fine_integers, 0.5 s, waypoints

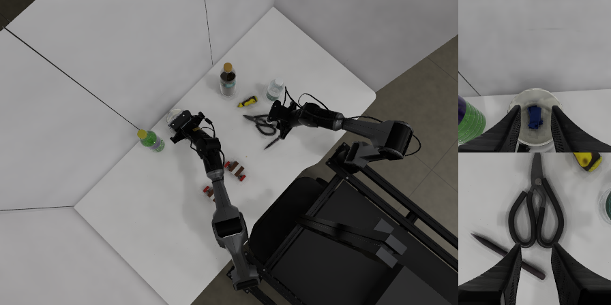R 300 -203 86, 30 13 -95, 38 -92 0, 29. L 572 57 144, 79 -4 -62, -6 -100 -2, 30. Camera 245 132 1233, 10 -10 -99, -73 -69 0
29973,-20261,8647,-29736,-5944,-4988,2861,57151,5686,14396,28124,-949,13685,3042

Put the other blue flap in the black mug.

29961,-20245,8630,-29736,-5950,-4994,2792,55746,5676,15893,28146,-764,13737,2990
